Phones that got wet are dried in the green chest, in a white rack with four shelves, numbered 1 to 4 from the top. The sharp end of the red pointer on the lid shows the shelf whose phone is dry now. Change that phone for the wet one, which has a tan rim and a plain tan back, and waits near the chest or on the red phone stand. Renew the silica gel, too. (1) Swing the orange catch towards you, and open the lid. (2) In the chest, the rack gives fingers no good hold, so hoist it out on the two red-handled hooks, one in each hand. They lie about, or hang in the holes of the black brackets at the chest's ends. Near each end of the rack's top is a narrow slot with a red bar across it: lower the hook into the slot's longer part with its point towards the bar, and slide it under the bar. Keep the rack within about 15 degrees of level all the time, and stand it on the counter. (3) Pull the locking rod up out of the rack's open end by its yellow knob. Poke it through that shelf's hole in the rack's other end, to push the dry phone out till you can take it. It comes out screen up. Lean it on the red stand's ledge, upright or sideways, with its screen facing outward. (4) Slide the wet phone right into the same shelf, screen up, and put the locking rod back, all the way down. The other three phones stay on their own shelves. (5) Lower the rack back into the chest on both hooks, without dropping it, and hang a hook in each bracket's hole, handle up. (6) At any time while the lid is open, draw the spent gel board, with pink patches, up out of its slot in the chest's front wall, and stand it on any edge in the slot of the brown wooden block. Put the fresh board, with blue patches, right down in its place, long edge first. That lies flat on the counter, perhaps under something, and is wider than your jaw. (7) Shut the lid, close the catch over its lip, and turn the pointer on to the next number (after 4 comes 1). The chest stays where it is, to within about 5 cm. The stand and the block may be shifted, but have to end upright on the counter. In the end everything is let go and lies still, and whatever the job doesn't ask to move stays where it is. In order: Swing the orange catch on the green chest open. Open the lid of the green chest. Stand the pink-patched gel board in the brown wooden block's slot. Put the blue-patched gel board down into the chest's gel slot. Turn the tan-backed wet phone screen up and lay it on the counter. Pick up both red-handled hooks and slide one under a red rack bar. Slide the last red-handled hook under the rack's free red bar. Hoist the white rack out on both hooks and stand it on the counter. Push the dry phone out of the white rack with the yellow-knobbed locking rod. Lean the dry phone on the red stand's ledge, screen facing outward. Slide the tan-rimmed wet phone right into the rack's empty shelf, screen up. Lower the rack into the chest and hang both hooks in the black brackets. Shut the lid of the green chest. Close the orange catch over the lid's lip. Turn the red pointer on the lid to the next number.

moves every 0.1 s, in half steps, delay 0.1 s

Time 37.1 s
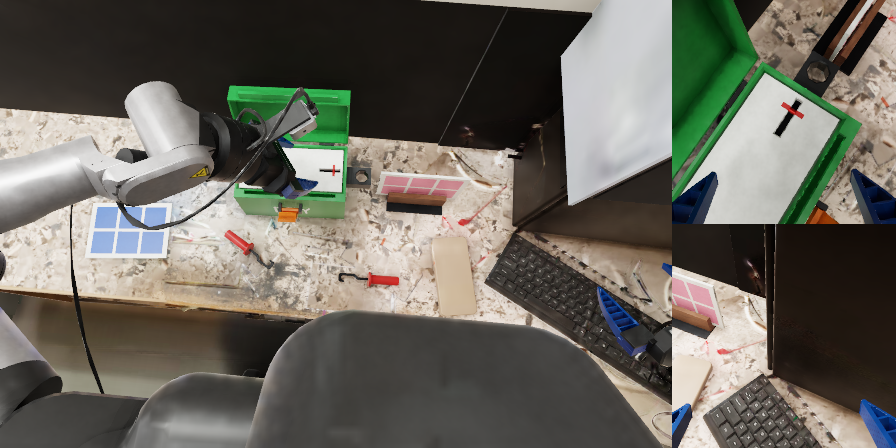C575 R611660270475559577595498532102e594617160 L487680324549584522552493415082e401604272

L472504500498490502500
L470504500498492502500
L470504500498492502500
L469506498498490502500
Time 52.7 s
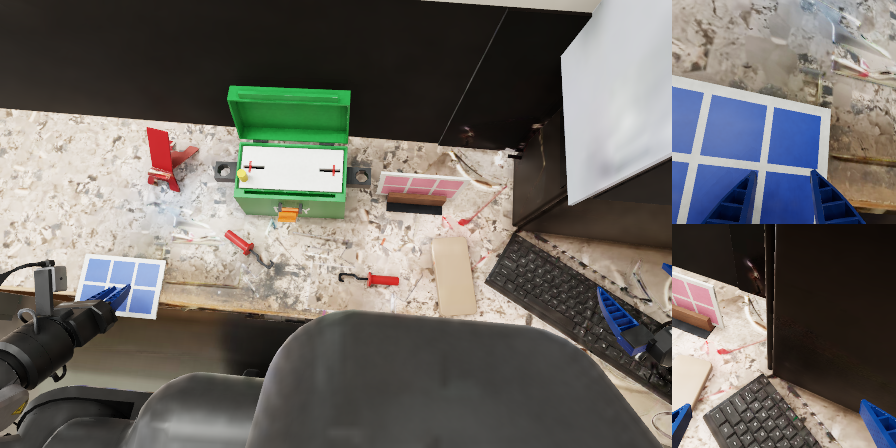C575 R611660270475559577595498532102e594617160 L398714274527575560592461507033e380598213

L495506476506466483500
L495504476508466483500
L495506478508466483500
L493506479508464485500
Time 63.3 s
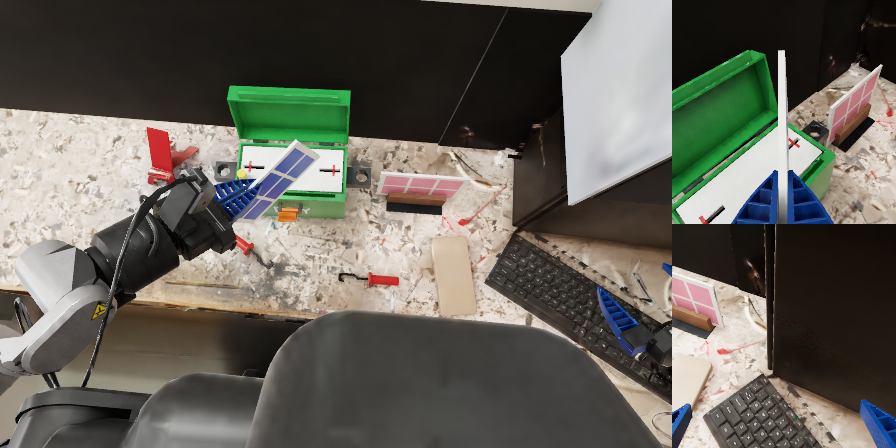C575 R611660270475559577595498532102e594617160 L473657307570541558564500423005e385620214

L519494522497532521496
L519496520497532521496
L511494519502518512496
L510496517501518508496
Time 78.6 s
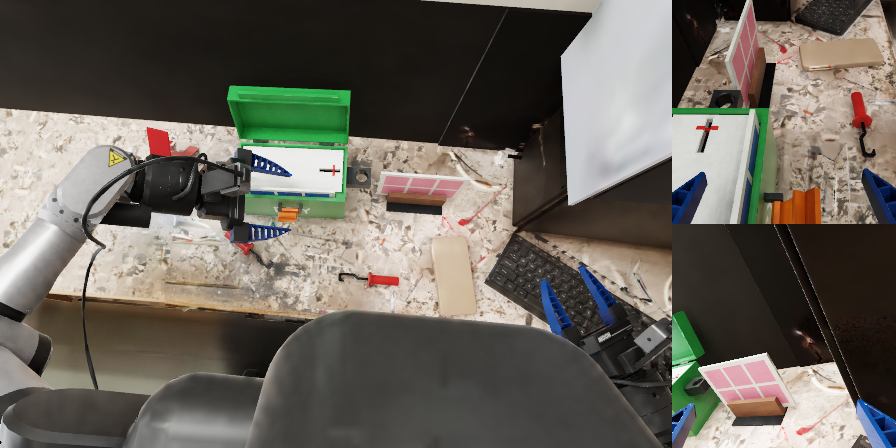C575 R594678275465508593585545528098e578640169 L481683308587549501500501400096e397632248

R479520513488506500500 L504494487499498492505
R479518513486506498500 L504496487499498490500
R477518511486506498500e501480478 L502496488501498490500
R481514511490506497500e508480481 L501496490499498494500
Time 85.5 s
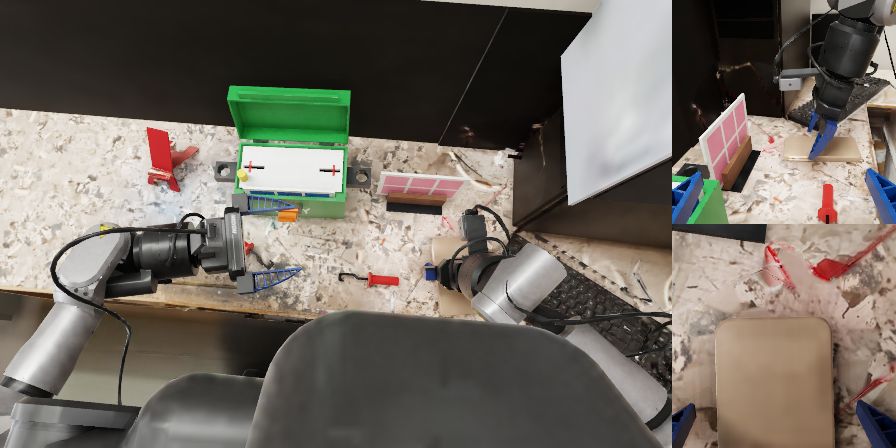C575 R562721286498595532600500505098e604641216 L486675290599507511511500401100e401644224

R498508502
R498508502
R498508502
R498506502e506494511
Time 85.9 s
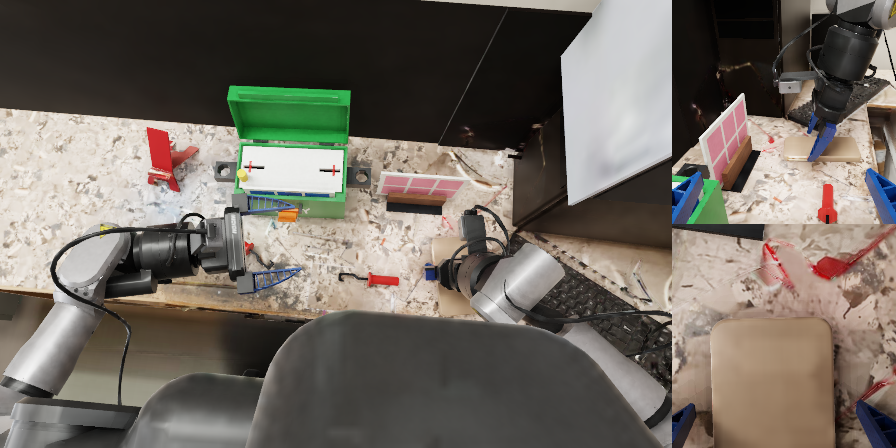C575 R563723287498595531600500505098e604641217 L486675290599507511511500401100e401644224

R496506503e506494513
R500506502
R498506502
R498504502500498500460
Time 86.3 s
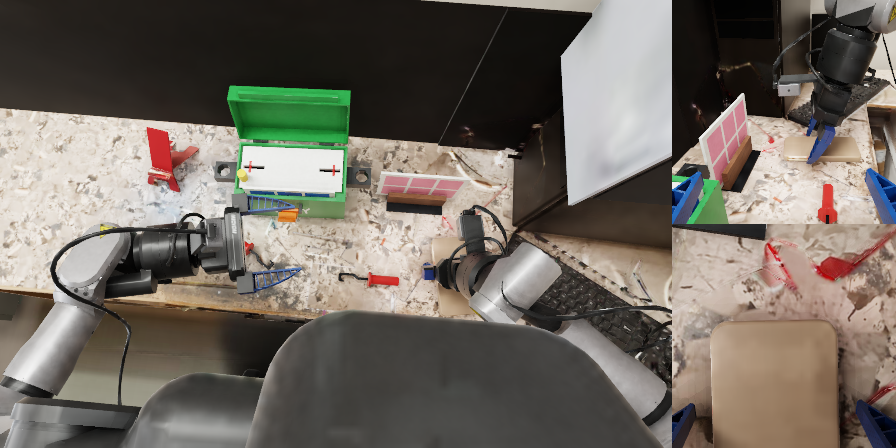C575 R562724287498595531600500505098e604640218 L486675290599507511511500401100e401644224

R498502502500498500460
R498500500500500500464
R498500500500500500474
R498500500500500502473
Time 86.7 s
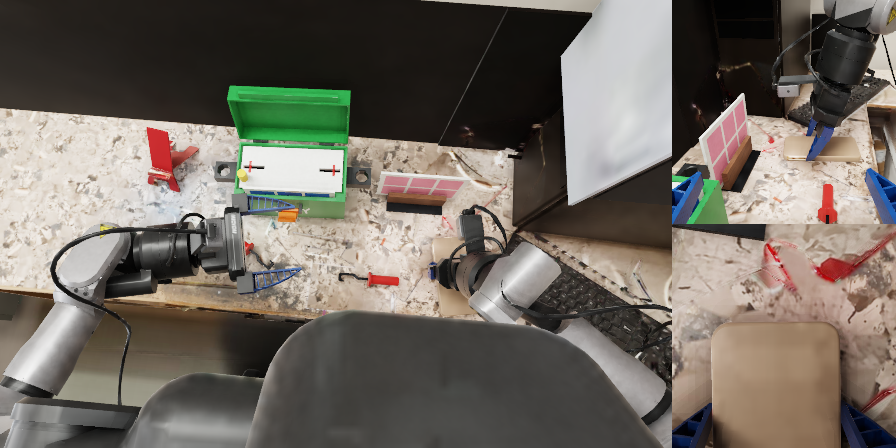C575 R562724287498595531600500506075e604640218 L486675290599507511511500401100e401644224

R498500500500500502473
hold
hold
hold
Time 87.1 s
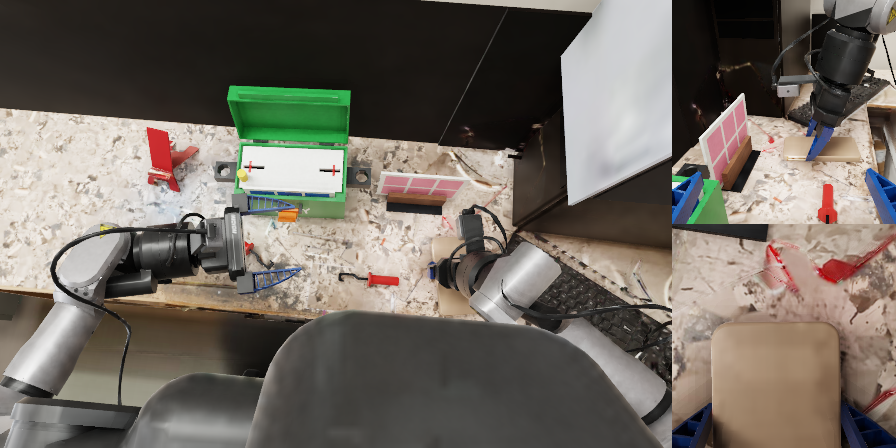C575 R562724288498595532600500506075e605640218 L486675290599507511511500401100e402644224

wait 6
R498488498498498502490
R496476499499498504490 L500500500500500498500
R499468504503498504490 L502500498
R497466504504498503490
R496468503503498506490
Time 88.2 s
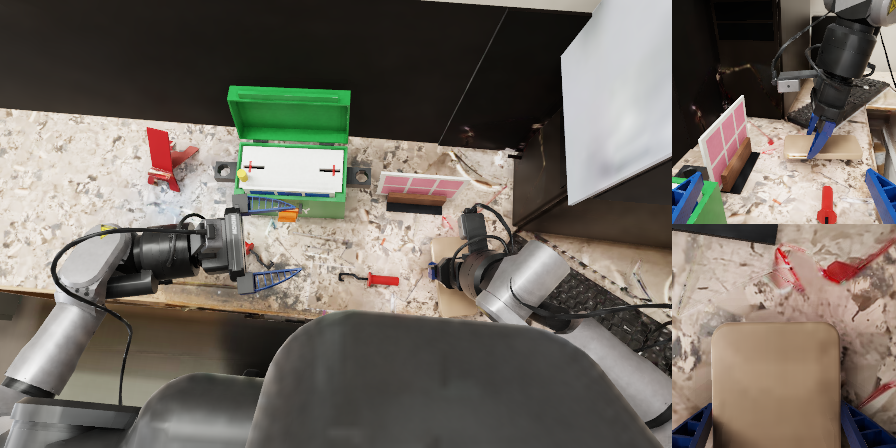C575 R561720287494595531600504507075e607638218 L486675290599506511511499401100e402644224

R496468503501498506490 L502500500500502498500
R499470504
R490472503503494510490 L504500499
R482474500505492520490e527470488 L504500499500502498500
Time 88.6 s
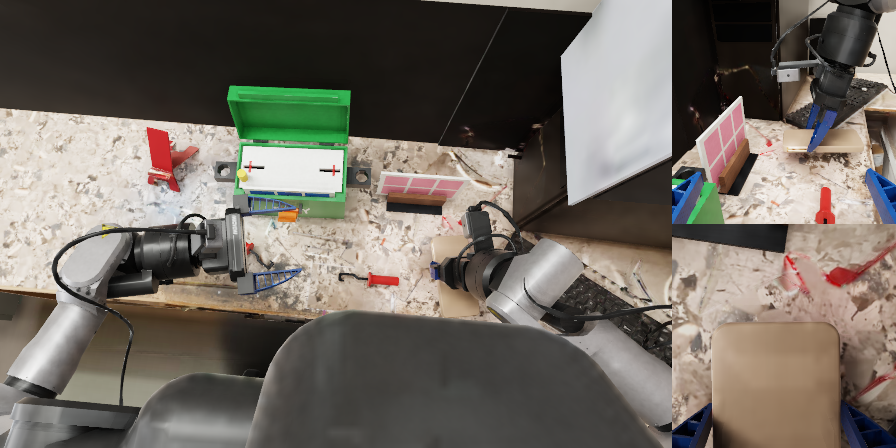C575 R559715286489595531599508509075e609635217 L486675290599505511511499401100e402644224

R486474500505492522490 L504500499
R492482499504494514490 L502500500
R490482501504494514490 L504500499502502498500
R480478499503492520490 L504500499
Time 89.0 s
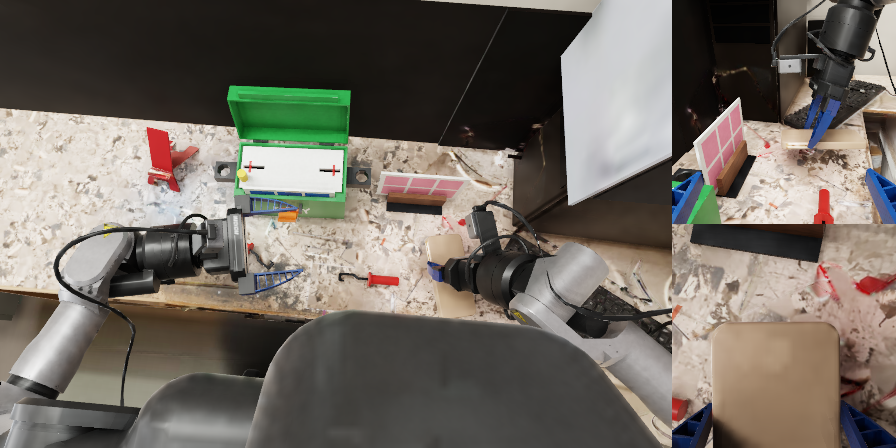C575 R556711285475591532597521514075e614630215 L487675289599504510510499400100e403645225

R484476500503492522490 L504500499500502498500
R494486501504496514490
R494488501504496514490 L504500499500502498500
R481482496503492520490 L504500499500504498500
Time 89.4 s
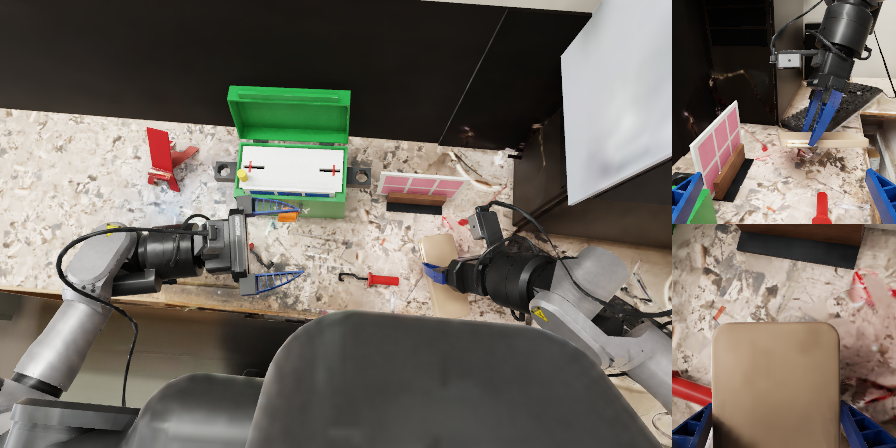C575 R552707284461586532592534520075e617626212 L488675289600503508509499400100e403645225

R484478498503492520490 L504500499500504498500
R494486501504496512490 L504500499
R492488501504494512490 L504500499502500498500
R481484496505490520490 L504500499502502498500
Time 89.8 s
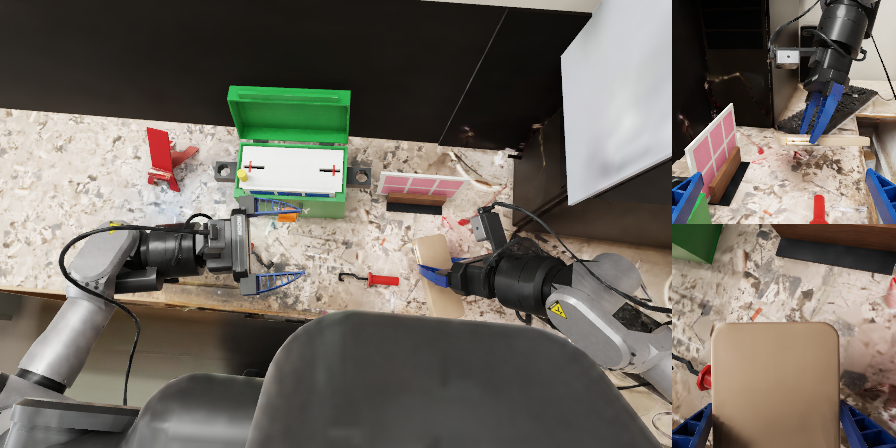C575 R548704283449580531586545525075e618623211 L488675289600502507507499400100e404646226

R481482496505490522490e499502490 L504502499499502496500
R494490499502494512490
R490488499504494512490 L504500499e495496509
R479482497506488517490 L504500497500502498500e494494513
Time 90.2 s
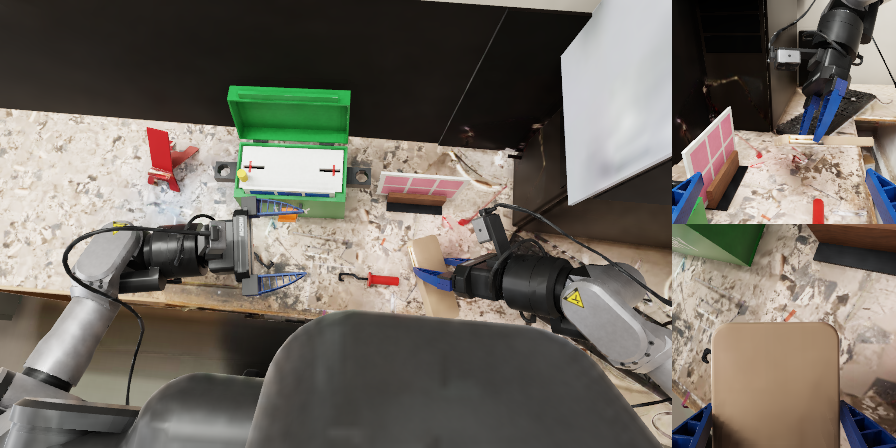C575 R545701282437572529577555532075e618623210 L489675288600499506506499400100e405647227

R477482495505488522490 L502502498
R479484497505488522490 L502502500500504500500
R479484495507486521490 L502500500502504498500
R479484495507486519490 L504500499
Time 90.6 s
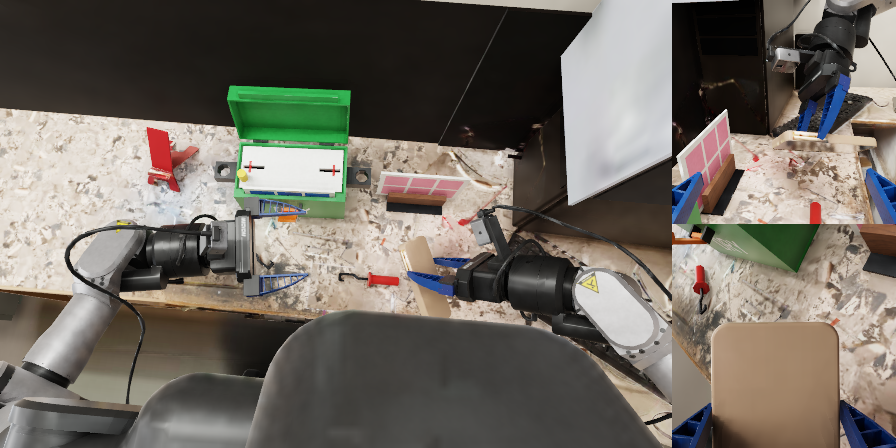C575 R540698281424561524565564542075e616626209 L490675288600498504504499400100e405646228

R477486497509486519490 L506502497500504498500
R475484497511484519490 L506502497499504496500
R477484497508486517490 L506500499
R478482499510486517490 L506500499500502498500
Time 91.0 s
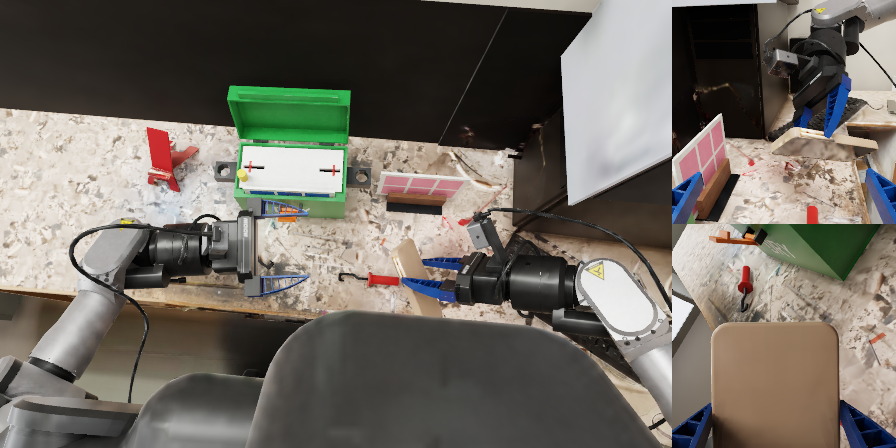C575 R535695278415549519551569552075e612632209 L491675287600496502502499400100e406647230

R476480499514486518490 L504500499500504498500e496496517
R474480499514486518490 L504500499e496494519
R476480501514488516490 L502502500500504498500
R476476503518490514490 L504502499
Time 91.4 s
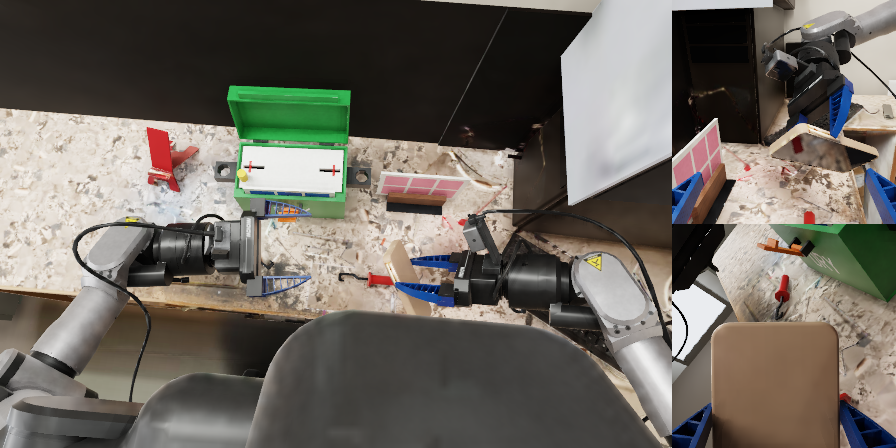C575 R531692277408536514536569563075e608637211 L492675287600494500500498400100e406647232

R476476503518490514490 L504502499
R482482502511494511490
R483482506513496510490 L504500499502502498500
R480476505518494512490 L504500499e498496516
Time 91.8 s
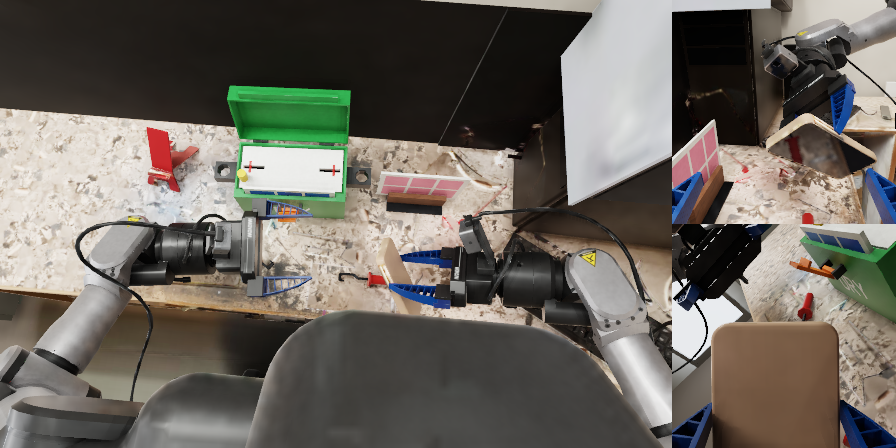C575 R527688277405527512527564572075e605640212 L492676286600493499499499400100e407647233

R476474503518494512490 L504500499500502498500e496494517
R482478504515496508490 L500504498
R482478504515496510490 L502502500500502500500
R480476505520496512490 L502500500500504498500
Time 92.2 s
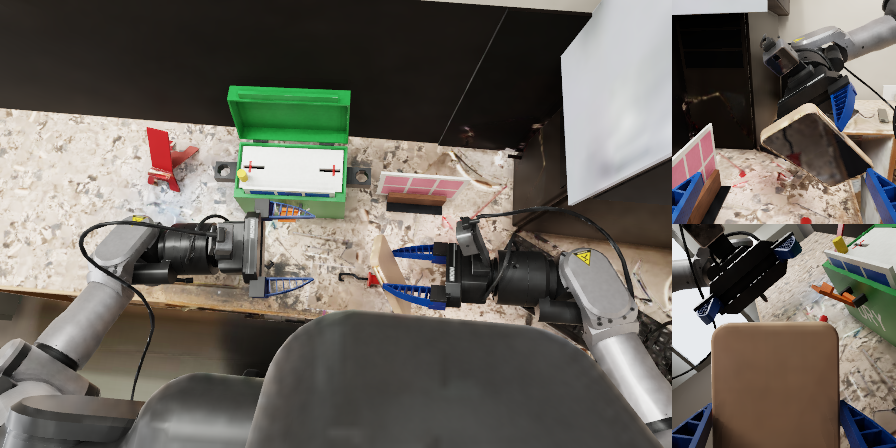C575 R523684278403519512521557580075e602642212 L493676286600492498498498400100e407647234

R479474507520496512490 L504500499
R483478506515498508490
R483478506515498508490 L502500500502502498500
R481474507519498510490e497502506 L504500499e498494516
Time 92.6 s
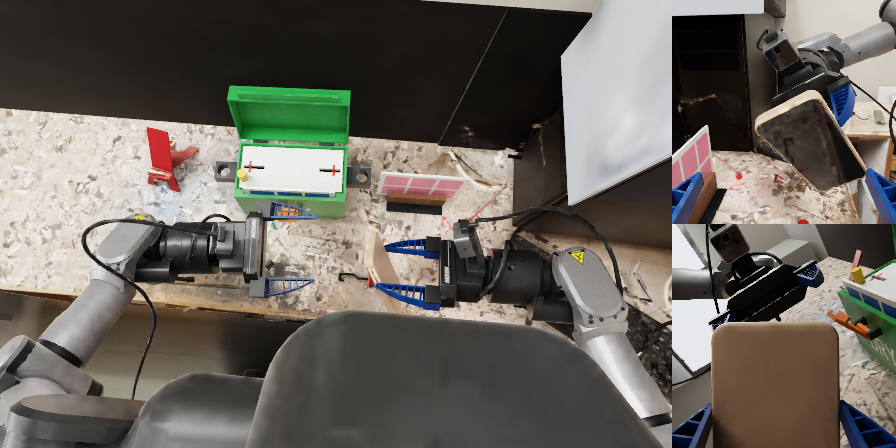C575 R520681279401512512516547587075e599645212 L493676286599491496496498400100e407647236

R479472507522498511490e495502507 L504502499e496492517
R482480504517498508490 L502504498500502500500
R482478504515498508490
R480476505517500510490 L502500500500502498500
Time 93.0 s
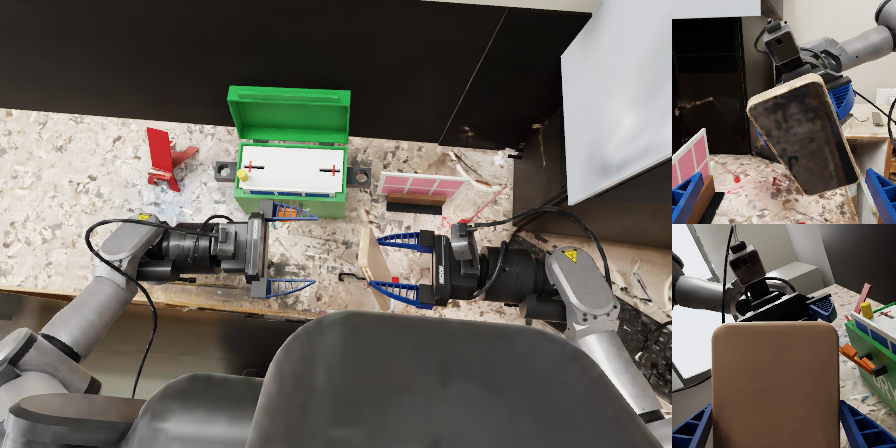C575 R516677280401504512513536592075e598646213 L494676285599489496495499400100e407646237

R481474507519500510490 L504500499
R485476506517500510490 L504500499500502498500
R487478506515498508490e497502510 Le500496516
R487480506515498506490e502500512 L502500502500502498500e498494516
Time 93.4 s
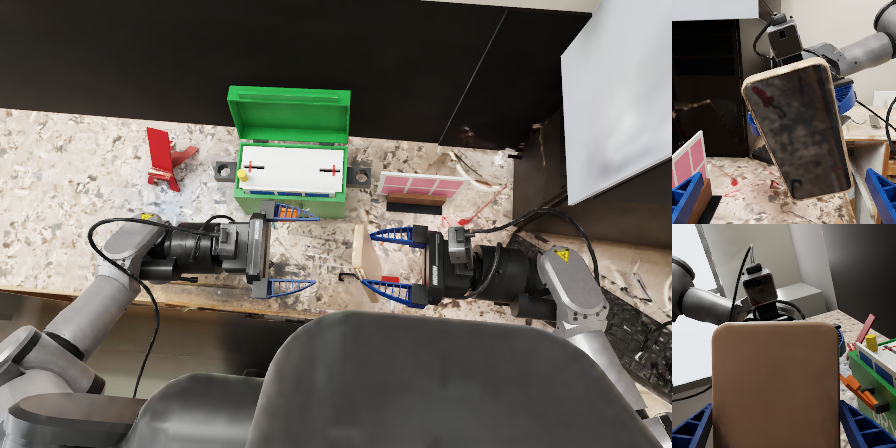C575 R513672281401496512511525596075e595648213 L495676285599488495494499400100e408647238

R486484504513498504490 L502504500
R488484504511500507490
R488484504511500507490 L502500500502502500500
R488484504511498505490
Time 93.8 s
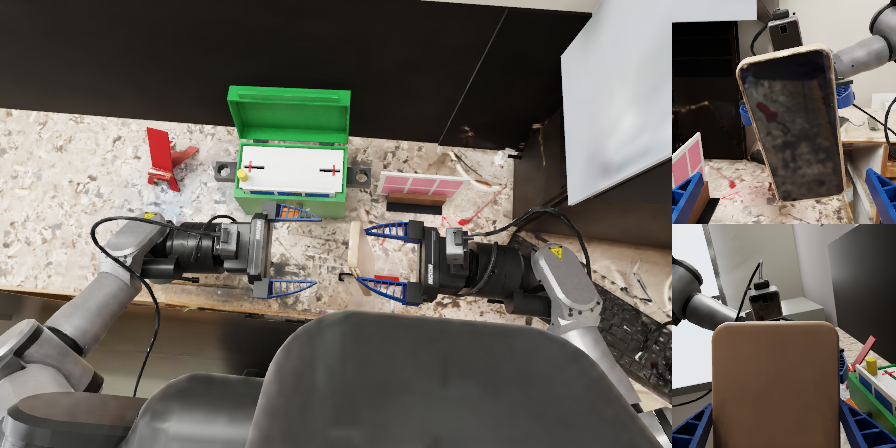C575 R511670282401492512510517598075e594648215 L495676285599487494493499400100e408646240

R492486503508498503490e506496511
R492488503509500505490e508496511
R492492499506498503490 L502502500500502498500e498494514
R492492499506498503490 Le498492514
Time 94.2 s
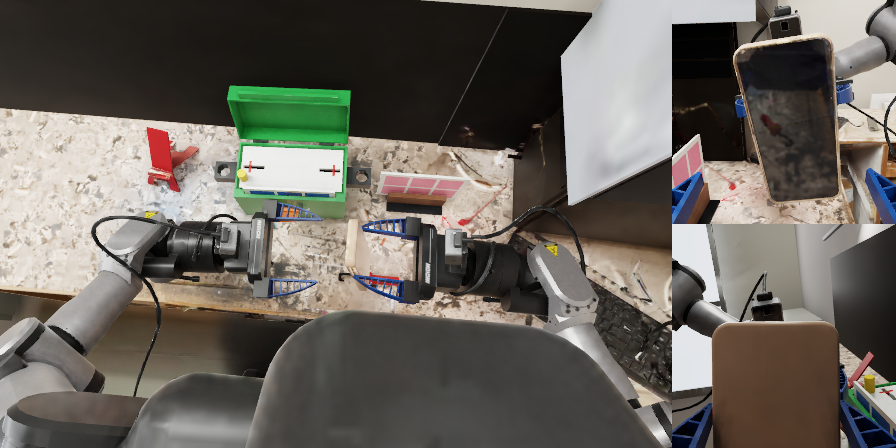C575 R509668282401488511510512599075e594648216 L495676285599486493493499400100e408646240

R494488503506500503490
R492488501506498503490
R494488503506498503490 L498500500
R494488503506500503490
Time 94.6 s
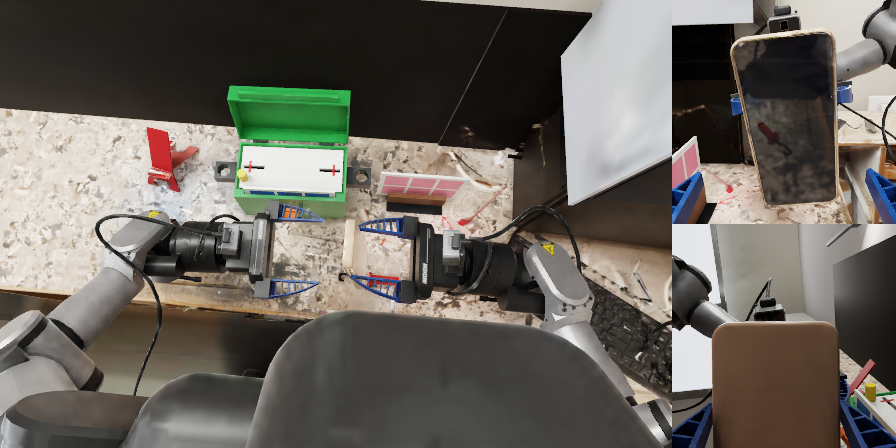C575 R508667282402486511509509599075e593649217 L496676285599486492492499400100e408646242

R494490503506500503490
R494488501506500503490e505496509
R494490501506498503490e508494511 L500500500
R492492499506498501490 L502500500500502500500e498494512
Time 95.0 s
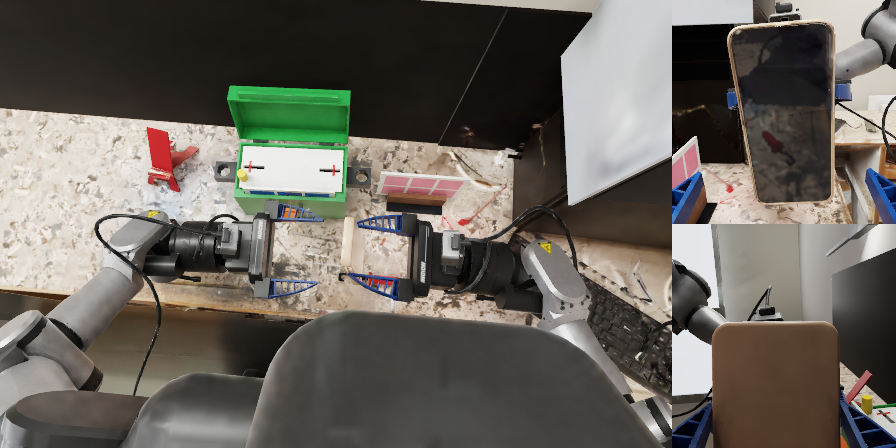C575 R508665283402484511510505599075e593649217 L496676285599486492492499400100e408645242

R492490501504498503490 Le498494514
R492488501506498503490
R494490501504498503490
R496494501
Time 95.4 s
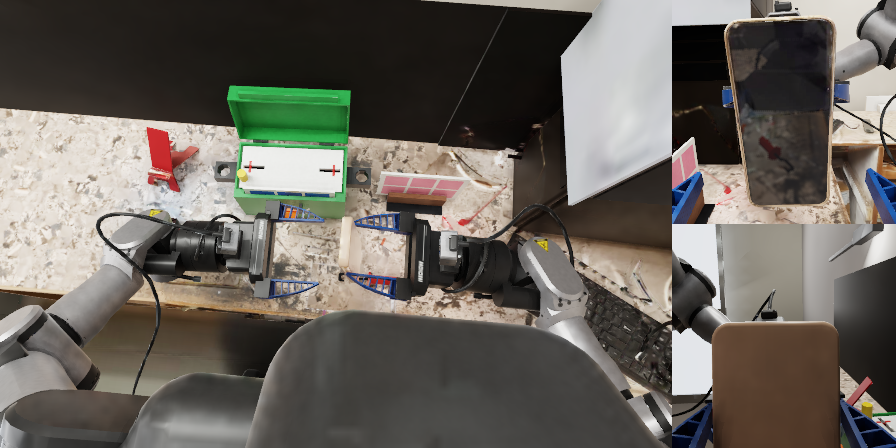C575 R507664283402482510510502600075e593649219 L496676284599485491491499400100e408645244

R498496500
R498494498e507496505
R498494498
hold
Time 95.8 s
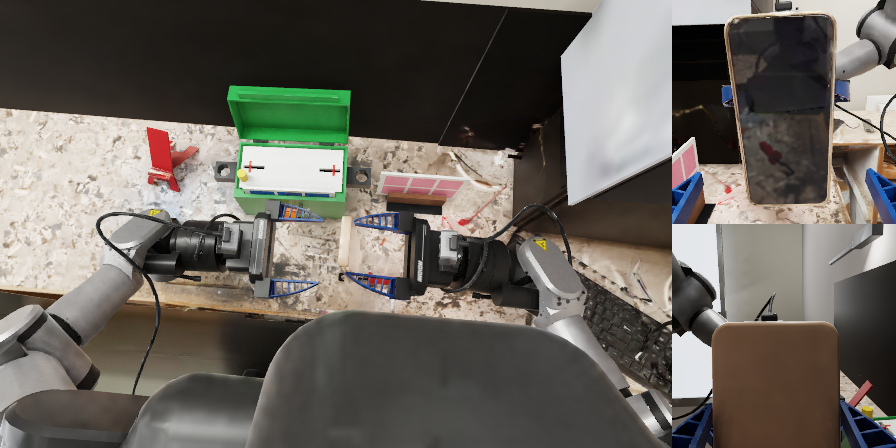C575 R506664283402481510510502600075e593649219 L496676284599486491491499400100e408645244

R498496500
R500496500
R500496500
R500496500
R498496500
R498494498
R498496498
hold
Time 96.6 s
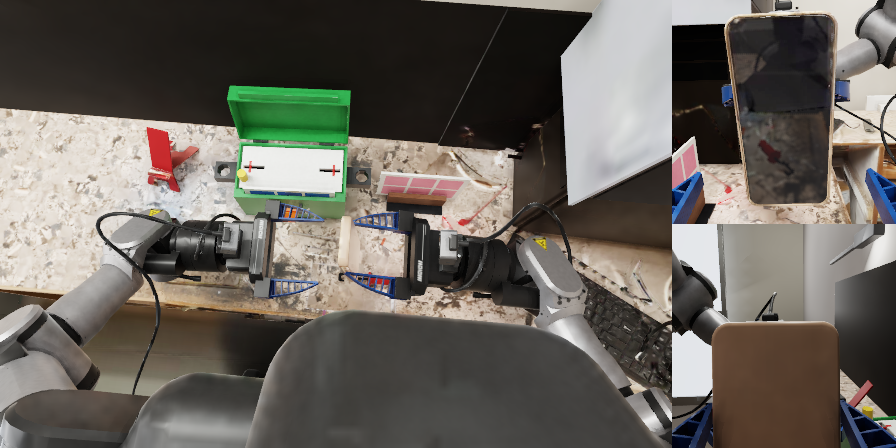C575 R506664283402481509509501600075e593648220 L496676285599486491491499400100e408645244

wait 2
L510500499
L520498495498498498500
L523496493
L521496491
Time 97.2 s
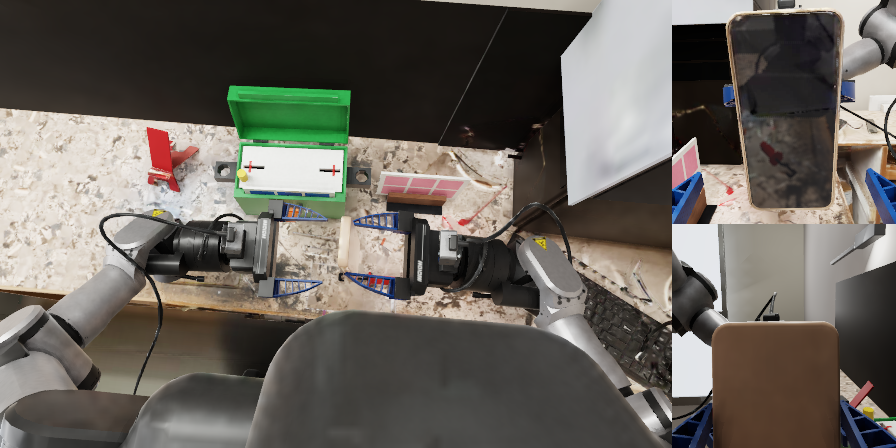C575 R506664283402481509509501600075e593648220 L498676285599486492492499400100e408645243

L519498493
L519498493498498500500
L515498494
L511498492
